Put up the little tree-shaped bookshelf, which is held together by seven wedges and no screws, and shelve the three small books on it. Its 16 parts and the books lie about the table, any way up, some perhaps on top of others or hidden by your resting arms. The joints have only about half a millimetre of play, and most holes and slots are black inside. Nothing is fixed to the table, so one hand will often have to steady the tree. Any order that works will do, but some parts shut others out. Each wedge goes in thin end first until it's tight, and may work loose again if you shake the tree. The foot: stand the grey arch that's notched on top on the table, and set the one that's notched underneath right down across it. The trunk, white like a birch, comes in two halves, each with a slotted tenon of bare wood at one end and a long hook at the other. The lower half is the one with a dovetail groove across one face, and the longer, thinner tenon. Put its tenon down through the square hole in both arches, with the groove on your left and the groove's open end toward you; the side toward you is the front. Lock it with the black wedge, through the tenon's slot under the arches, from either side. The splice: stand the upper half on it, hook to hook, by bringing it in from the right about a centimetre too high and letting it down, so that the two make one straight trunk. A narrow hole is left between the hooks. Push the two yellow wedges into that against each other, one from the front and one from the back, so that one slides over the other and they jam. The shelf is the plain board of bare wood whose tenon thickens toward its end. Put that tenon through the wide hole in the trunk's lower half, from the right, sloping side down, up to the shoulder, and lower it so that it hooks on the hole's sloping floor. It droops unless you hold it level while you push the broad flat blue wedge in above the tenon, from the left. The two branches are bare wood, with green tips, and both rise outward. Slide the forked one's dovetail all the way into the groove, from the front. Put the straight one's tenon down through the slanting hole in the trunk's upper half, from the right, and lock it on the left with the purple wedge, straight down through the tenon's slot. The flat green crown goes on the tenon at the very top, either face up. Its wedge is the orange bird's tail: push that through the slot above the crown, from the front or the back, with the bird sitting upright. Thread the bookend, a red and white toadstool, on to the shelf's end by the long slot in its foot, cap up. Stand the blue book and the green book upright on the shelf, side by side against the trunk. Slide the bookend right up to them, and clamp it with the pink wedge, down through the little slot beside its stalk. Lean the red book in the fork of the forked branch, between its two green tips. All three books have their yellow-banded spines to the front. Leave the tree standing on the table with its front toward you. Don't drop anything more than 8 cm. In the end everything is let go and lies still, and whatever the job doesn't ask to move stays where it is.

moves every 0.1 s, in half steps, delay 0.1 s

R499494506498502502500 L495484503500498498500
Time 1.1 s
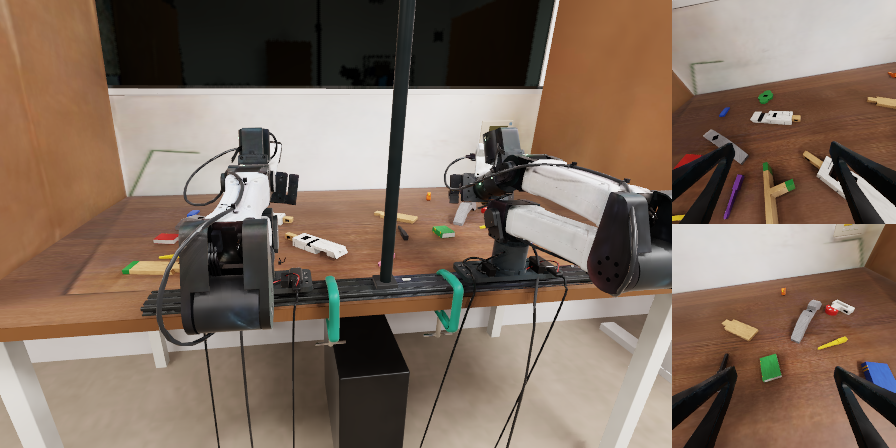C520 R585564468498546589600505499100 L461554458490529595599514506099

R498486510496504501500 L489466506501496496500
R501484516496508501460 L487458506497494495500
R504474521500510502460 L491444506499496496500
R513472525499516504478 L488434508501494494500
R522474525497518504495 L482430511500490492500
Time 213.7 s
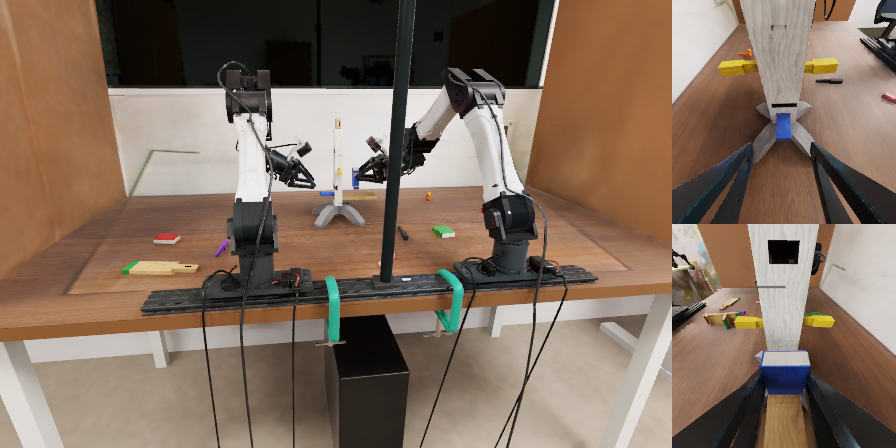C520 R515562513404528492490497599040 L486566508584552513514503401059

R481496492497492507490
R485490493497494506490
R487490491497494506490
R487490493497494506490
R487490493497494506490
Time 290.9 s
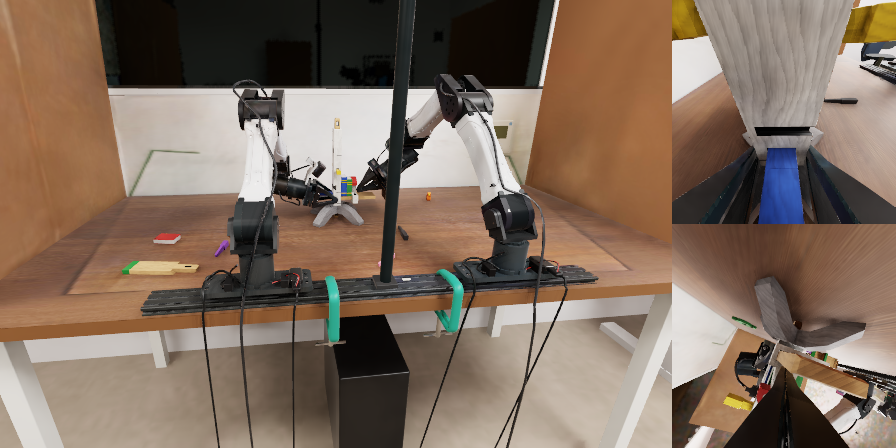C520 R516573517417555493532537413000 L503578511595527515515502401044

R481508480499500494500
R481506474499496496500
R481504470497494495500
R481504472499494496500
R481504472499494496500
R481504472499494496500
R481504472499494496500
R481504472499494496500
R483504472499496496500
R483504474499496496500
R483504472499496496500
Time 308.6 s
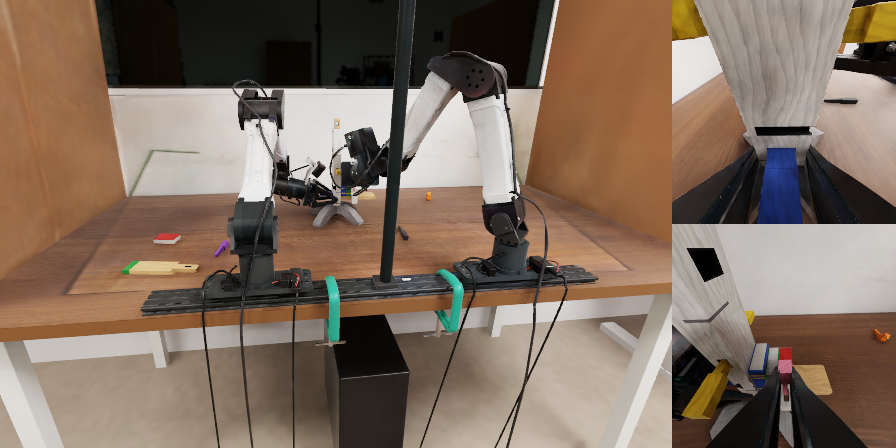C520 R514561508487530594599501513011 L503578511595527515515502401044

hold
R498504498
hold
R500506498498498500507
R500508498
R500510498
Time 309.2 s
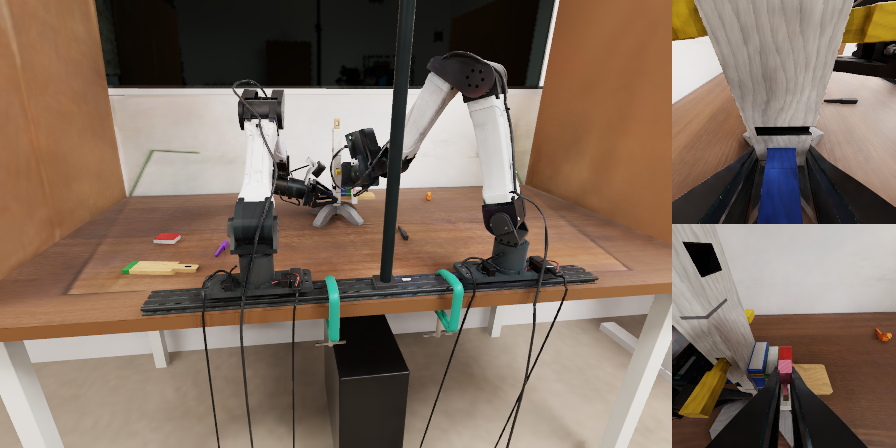C520 R514561508486530594599501514011 L503578511595527515515502401044

R499512496496498497500
R501514496
R501516496
R501518496
R501520496
R501520496
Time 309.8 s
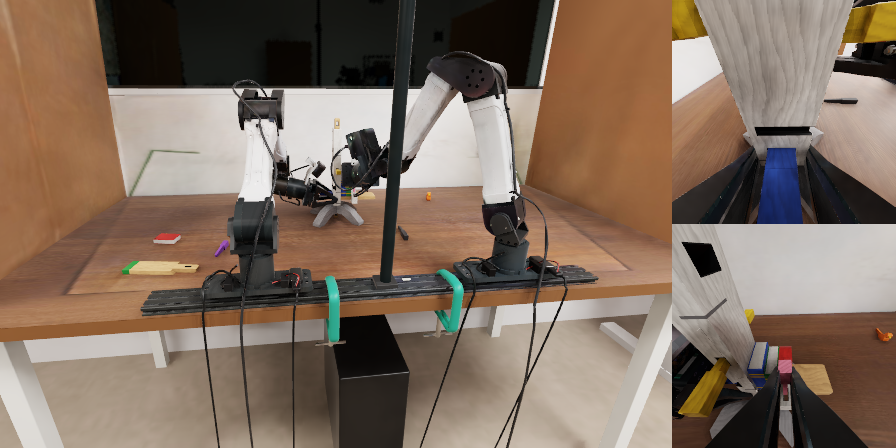C520 R514561508486530594599502514012 L503578511595527515515502401044

R501520496495498495500
R501520496495498495500
R501520496495498495500
R501518496497498495500
R501518496
R501518496
R503518496
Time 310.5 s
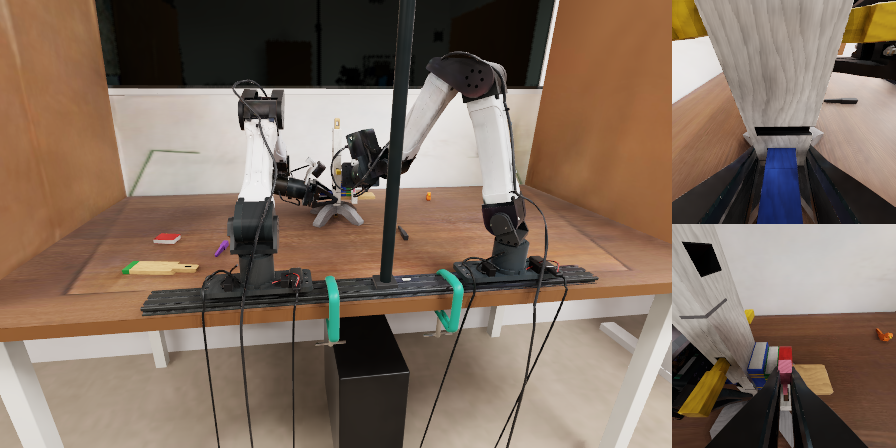C520 R514561508486530594599502514012 L503578511595527515515502401044

R503514496495500495500
R503510494495500495500
R501504496
R501498496
R501498496
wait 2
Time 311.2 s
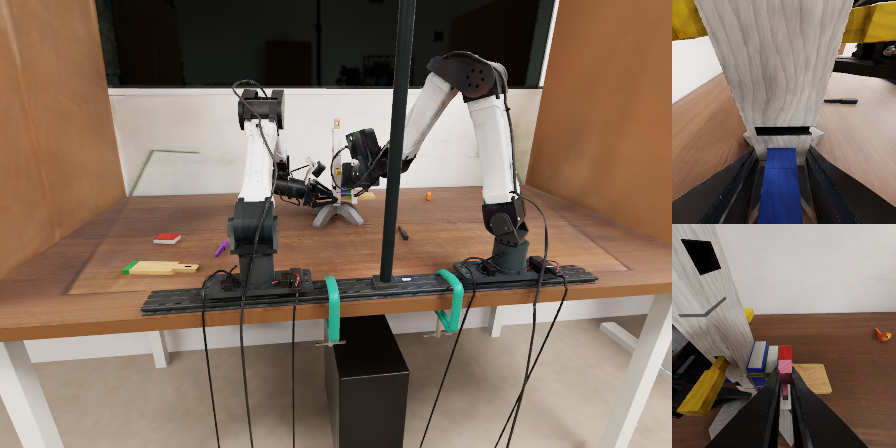C520 R514562508486531594599501514012 L503578511595527515515502401044

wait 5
R498512489499498496500
R498524481499498494500
R499536475498498491500
R498526479501498494500
R498526477502498492500
R496508487503498496500
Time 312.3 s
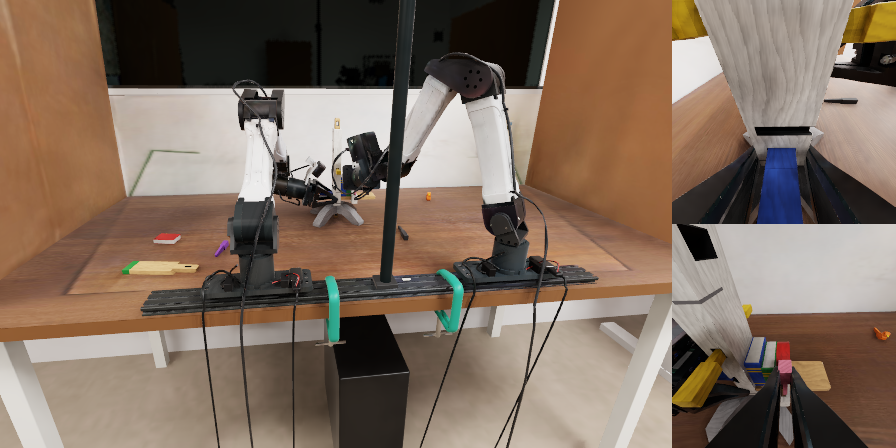C520 R515563508487529595599501514012 L503578511595527515515502401044

R494488497502498498500
R494490497
R494490497
R495490495
R495490495
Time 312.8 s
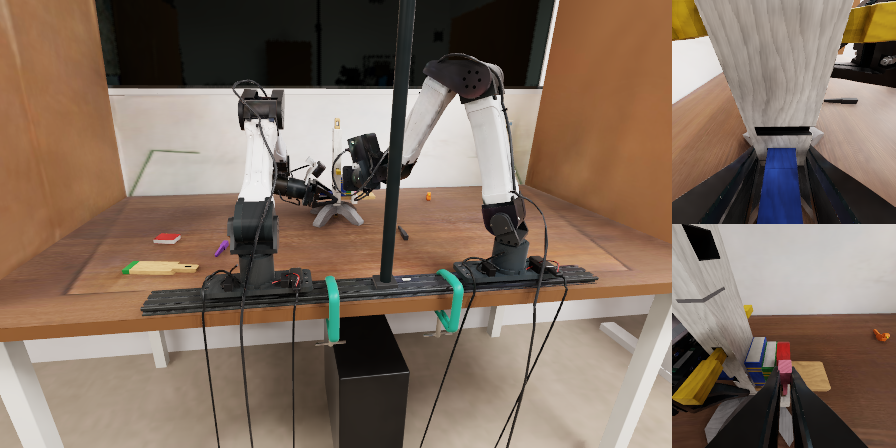C520 R514563507486528595599500514012 L503578511595527515515502401044

R494490497
R495490495
R495490495
R494490497
R494488497
R494488497
R494488497
R496490499
R496490499
R496492499
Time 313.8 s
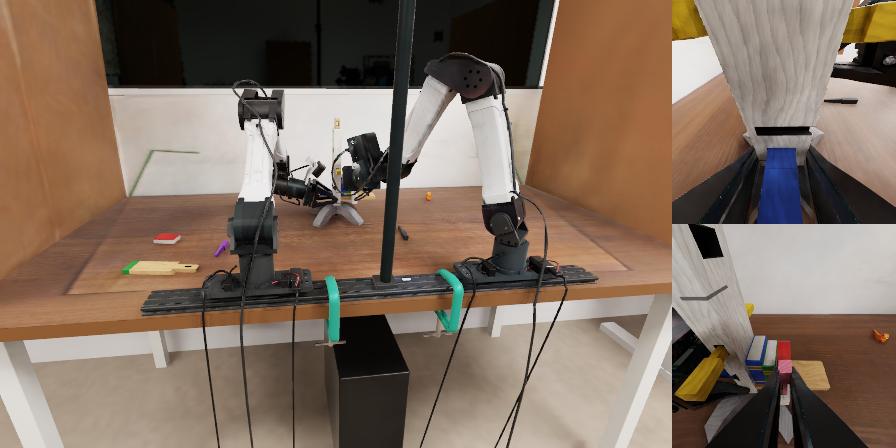C520 R514563507486529595599499515012 L503578511595527515515502401044

R496492499
R498492502
R500492502
R500492502
R499488504503502505500
R499486506505502507500
R499490504503502505500
R499496504
R499496504
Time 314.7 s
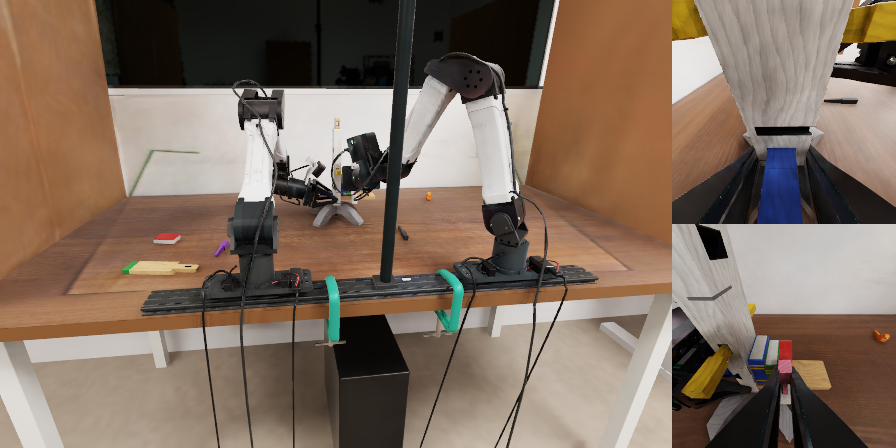C520 R514563507486528595599499515012 L503578511595527515515502401044

R501496504
R501496504
R501496504
R501496504
R501496504
R502498502
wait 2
R504502503
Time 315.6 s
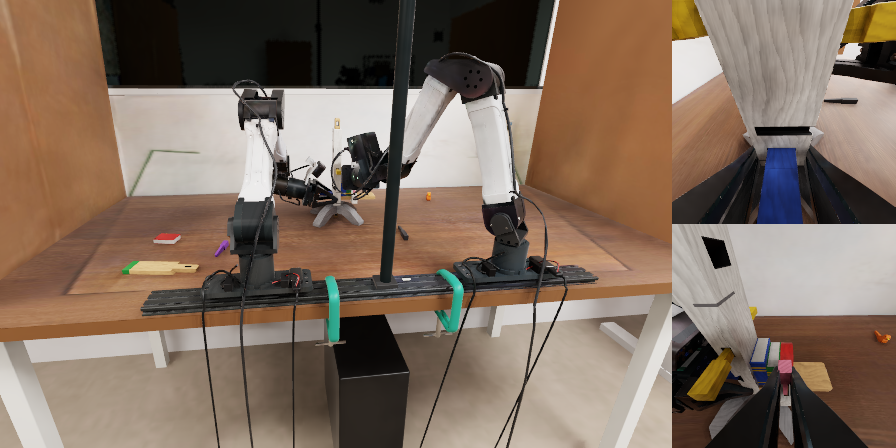C520 R514562507486527595599500515012 L503578511595527515515502401044

hold
R502504502
R502504502
R502504502
hold
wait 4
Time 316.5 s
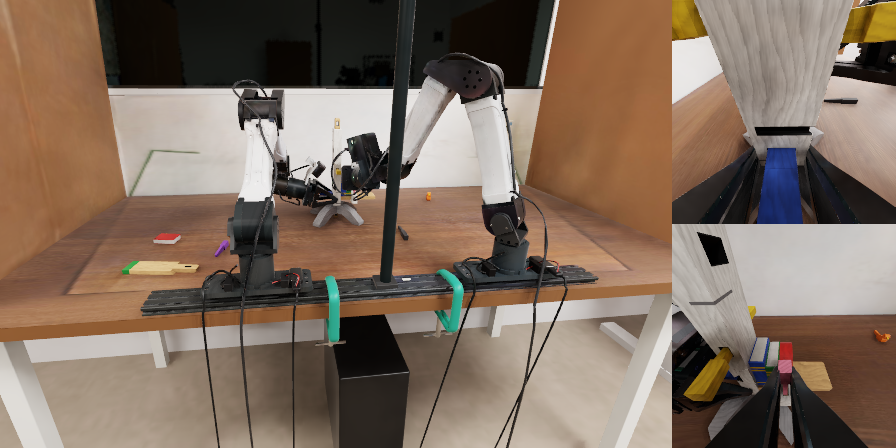C520 R514562507486527595599500515012 L503578511595527515515502401044

hold
R500500502
R500502500
R500506500498500498500
R500510500
R498512500
R496514499498498498500
R498510500
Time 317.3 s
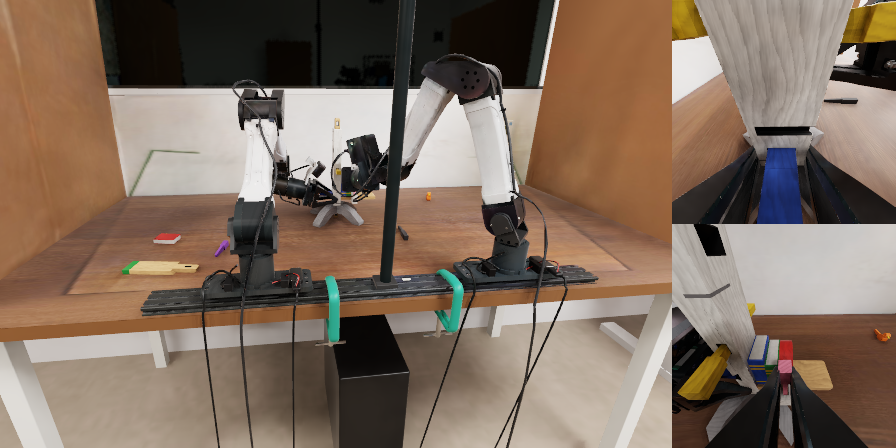C520 R514563507486527595599500514012 L503578511595527515515502401044

R498508500
R498506500
R496506499
R496506497
R496506499
R498506500
R496506499
R496504499
R498502500
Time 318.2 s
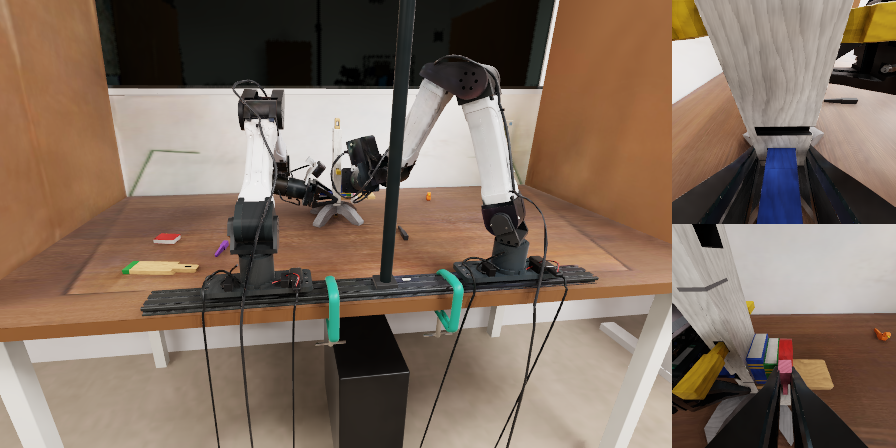C520 R514564507487528595599500514012 L503578511595527515515502401044

R498500500
hold
R502508502498500502500
R505514505496502501500
R504522503493500503500
R502524502493500503500
R502524500495502505500
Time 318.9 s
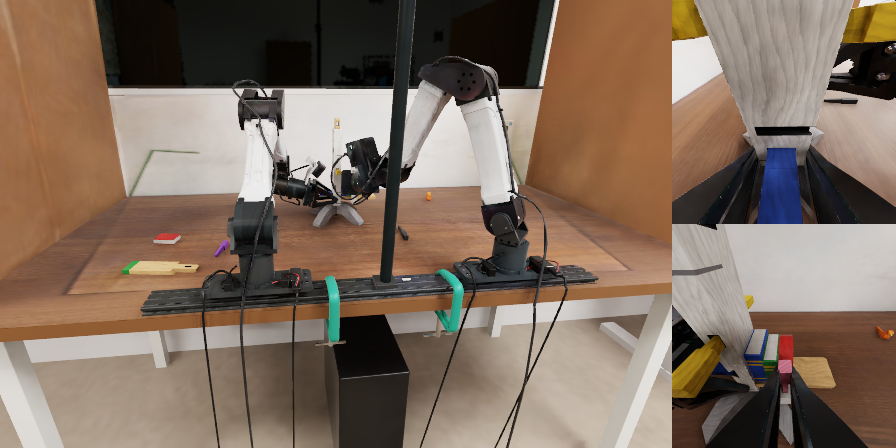C520 R514566507486529595599499515012 L503578511595527515515502401044

R502524500
R502524500
R502522498
R505526495496500499500
R508534491491500494500
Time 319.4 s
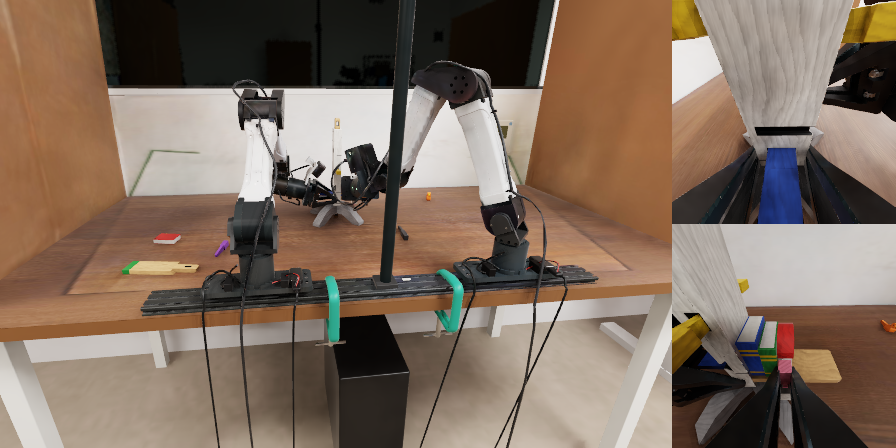C520 R514571507486531594599500514012 L503578511595527515515502401044

R507546485490498490500
R508558479491496486500
R510566478489496484500
R515574476487496481500
R518574479483496482500
